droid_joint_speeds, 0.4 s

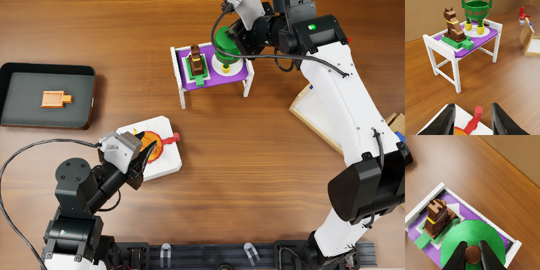R joints 15 109 104 -44 -23 -27, 466 -46 262, 47 56 -68, 77 -64 1, 13. L joints -4 30 18 -7 30 11, 239 140 200, 76 -58 -30, -61 -79 -1, 31. Camera 29 22 903, 30 0 -95, -1 -100 0

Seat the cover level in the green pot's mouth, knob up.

[0.00, 0.00, 0.00, 0.00, 0.00, 0.00, 1.00, 0.00, 0.00, 0.00, 0.00, 0.00, 0.00, 0.69]
